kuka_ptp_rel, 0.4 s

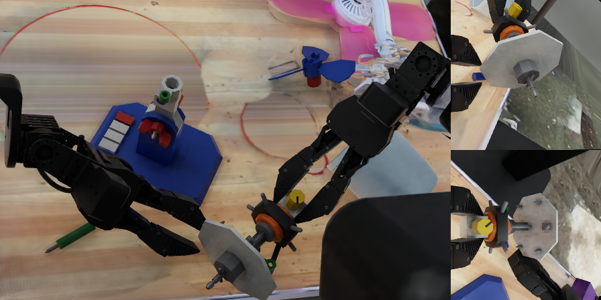R joints -43 -54 56 -98 -17 -2 87, 342 -115 90, -41 54 -73, 80 61 0, 30. L joints 104 141 63 -70 15 -55 -28, 328 16 45, -28 -82 -50, -60 55 -58, 23. Camera 4 201 850, 48 -26 -84, -16 -96 21

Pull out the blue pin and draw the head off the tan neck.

R: GRIP(17.6)
L: PTP_REL {A1 1.16, A2 1.59, A3 0.21, A4 -0.38, A5 -1.31, A6 2.07, A7 1.73}
L: GRIP(22.6)
